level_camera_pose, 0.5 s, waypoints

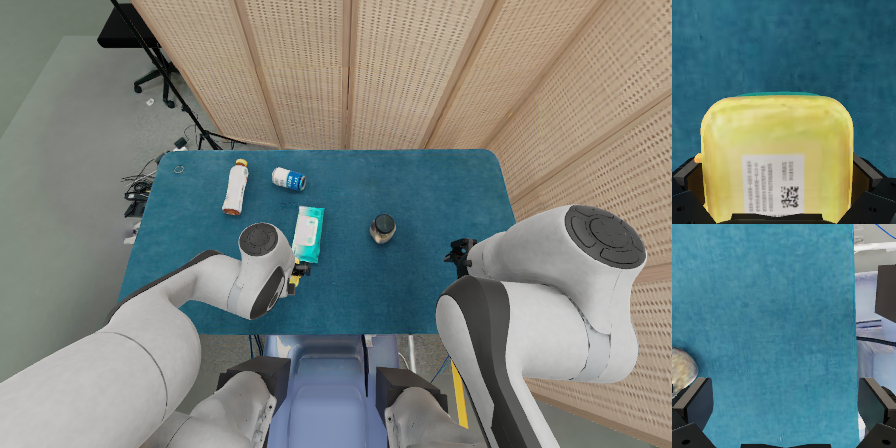R 247 551 83, -2 100 2, -9 2 -100, 85. L -151 758 136, -3 100 -1, -100 -3 1, 70. Camera 858, 0 93 37, 100 0 0
R562638271498600502491502400085 L462689284497600499400497501070

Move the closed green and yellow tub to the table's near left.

L453700278499600500400499508031
